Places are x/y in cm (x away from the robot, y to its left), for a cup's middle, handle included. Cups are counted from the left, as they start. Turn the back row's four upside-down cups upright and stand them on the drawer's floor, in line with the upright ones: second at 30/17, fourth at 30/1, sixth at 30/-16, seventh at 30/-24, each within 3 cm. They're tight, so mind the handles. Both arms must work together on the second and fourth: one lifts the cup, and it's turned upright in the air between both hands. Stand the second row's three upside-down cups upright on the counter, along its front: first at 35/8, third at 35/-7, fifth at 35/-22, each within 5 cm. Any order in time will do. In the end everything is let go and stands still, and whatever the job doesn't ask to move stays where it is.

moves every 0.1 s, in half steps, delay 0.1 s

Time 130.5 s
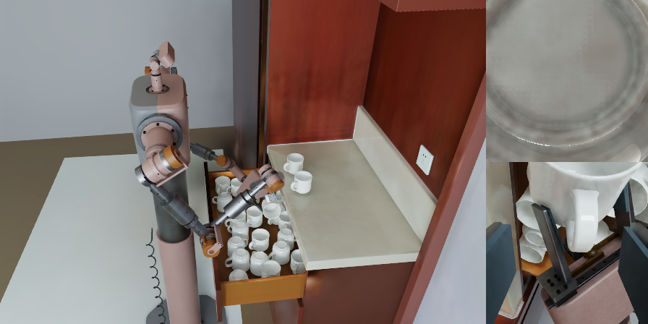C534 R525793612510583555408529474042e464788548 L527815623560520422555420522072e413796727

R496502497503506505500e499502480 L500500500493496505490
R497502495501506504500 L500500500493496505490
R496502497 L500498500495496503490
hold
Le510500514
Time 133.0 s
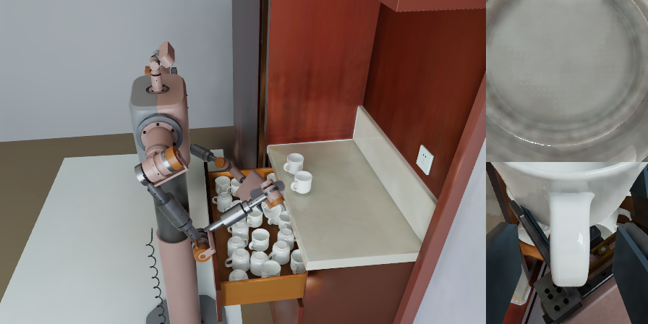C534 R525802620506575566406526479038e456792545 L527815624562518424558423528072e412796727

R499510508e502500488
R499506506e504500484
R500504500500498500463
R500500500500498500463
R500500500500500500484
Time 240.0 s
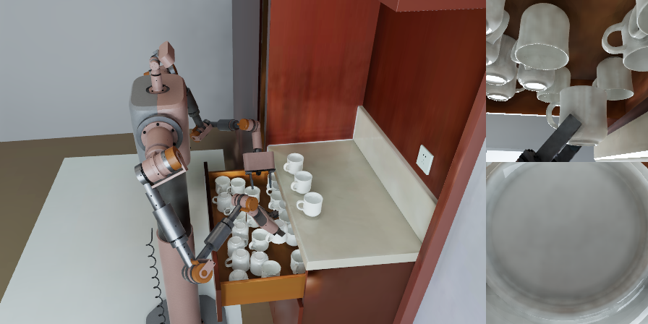C534 R535820591558575531546501411075e455784497 L519812650509573432599503516079e448783745

R481468534505466493490
R481468536505464493490
R481468536507464495490
R481468536507466495490
R481468534505466493490e518482484
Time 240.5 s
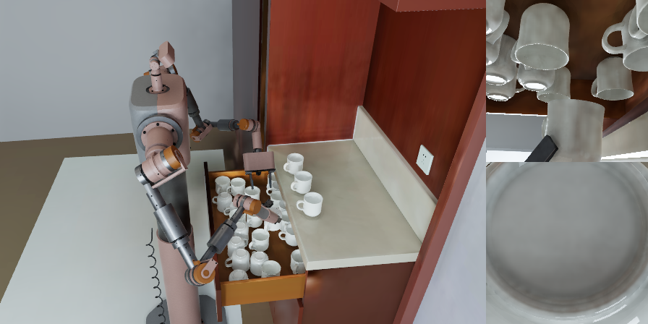C534 R529811602547570553573502432075e459778490 L519812650509573432599503516079e448783745

R479468535505464495490
R480468538507466495490
R483466536507466495490
R481468536507466495490
R481468536507466495490
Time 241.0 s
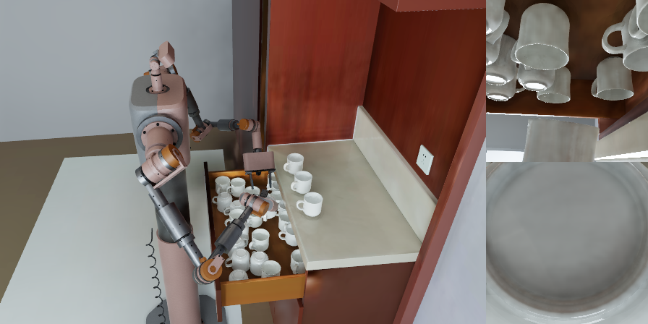C534 R523803612530564570592499461075e466773487 L519812650509573432599503516079e448783745

R480468538505464495490
R480466538505466495490
R480466538507466495490e531498525
R478466537507464495490e532500533
R480468538507466497490
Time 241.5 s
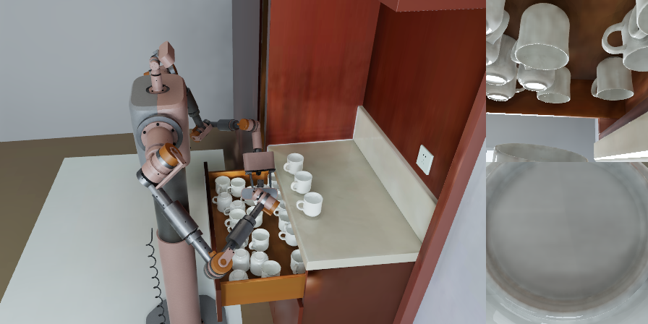C534 R517795621508560580600494495075e475770490 L519812650509573432599503516079e448783745

R483470536505468497490
R489482521502484498490
R497492508
hold
hold
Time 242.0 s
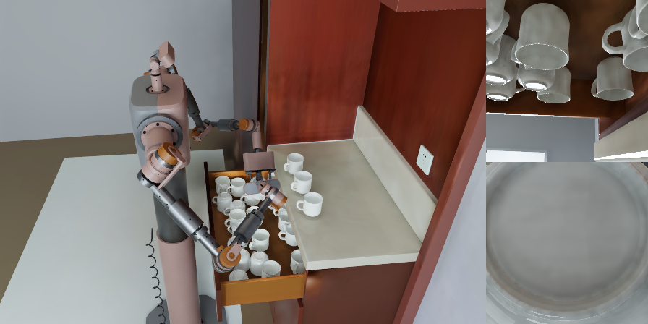C534 R514790626495558582599491512075e481770496 L519812650509573432599503516079e447783745

hold
L495482495488504496500
L492464487475508492500
L490458484469508491500
L488456486467508491500
L488454486467508491500
L488456484467506491500
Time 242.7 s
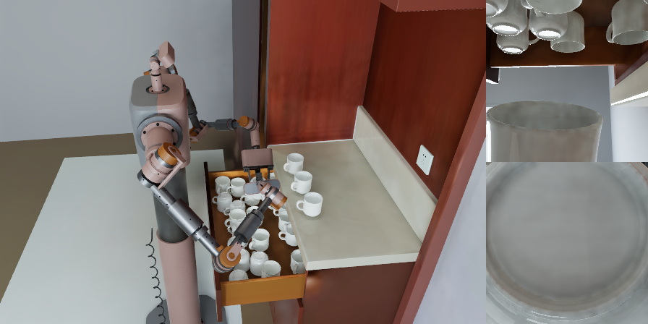C534 R514790627495558582599491512075e481770496 L517803646508554416600498508079e442785747

L490456484469506491500e472516484
L490458486471508494500
L495476491482504497500
L500496498
hold
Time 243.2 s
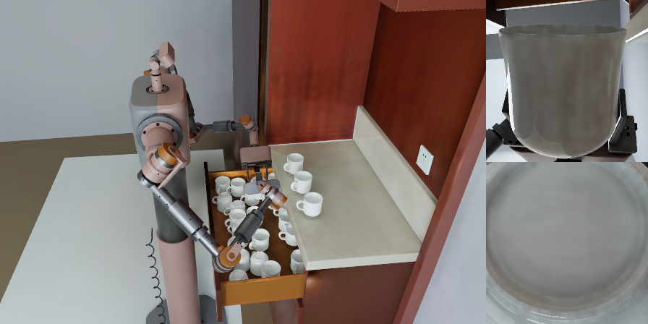C534 R514790627495558582599491512075e481770496 L514794643505534406600492503079e437788745

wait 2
R501502518508498501490
R503506539516498502490
R499504546512500504490
R496496542506500503490
R497492536504500501490
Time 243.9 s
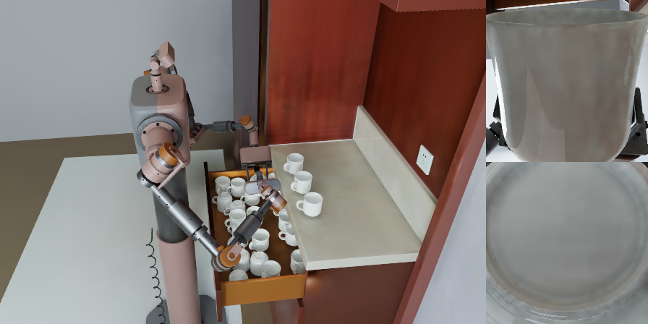C534 R515791633494551586599492512075e480773500 L514794643506534406600493503079e437788745

R497496520
R498496516
R499494518
R497494518
R498496512
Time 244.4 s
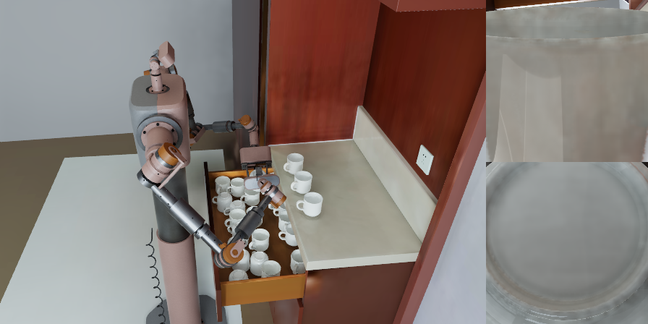C534 R514789639494550586599492511075e482773505 L514794643506534406600493503079e437788745

R501496510
R500496512
R498496512
R498496512
R499498508
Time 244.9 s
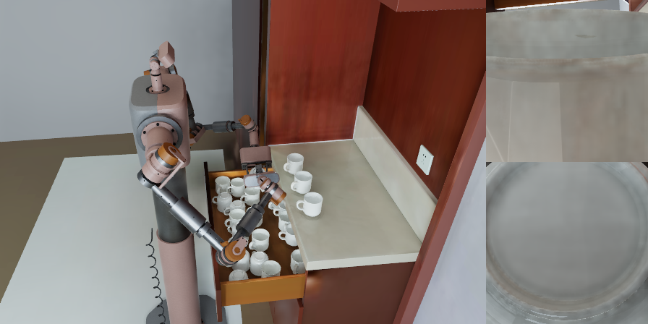C534 R514788642494550586599492511075e483774507 L514794643506534406600493503079e437788745

R499500504e495506507
hold
hold
hold
hold
